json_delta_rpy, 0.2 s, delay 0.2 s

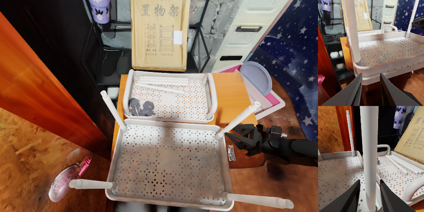R 391 -228 145, 42 91 1, 91 -42 0, 31. L 129 178 108, 91 -40 -10, -41 -91 -1, 29. Base. Camera 216 24 613, 50 -1 -86, 0 -100 1

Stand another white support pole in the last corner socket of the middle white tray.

{"right": {"position": {"x": -2.5, "y": -11.1, "z": -0.6}, "rotation": {"roll": -0.3, "pitch": -0.2, "yaw": -0.2}, "grip": 0.32}, "left": {"grip": 0.30}}
